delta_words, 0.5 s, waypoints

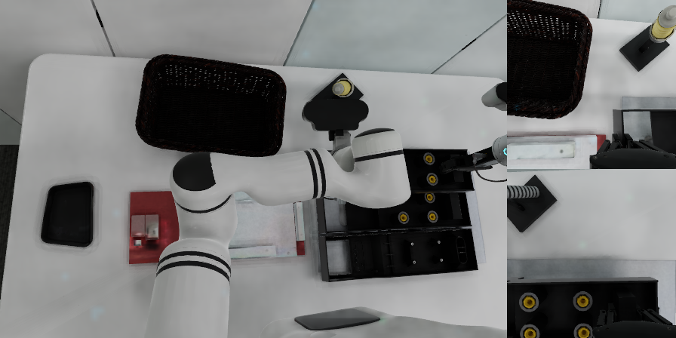R 536 752 185, -8 100 -1, 100 8 6, 23. L 226 743 167, 5 98 18, 100 -6 5, 5. Camera 858, 13 97 22, 99 -14 0

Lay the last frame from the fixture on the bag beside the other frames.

R right 21 away 22 tipaway 0 close 11 L right 21 up 2 away 22 tipaway 0 close 5
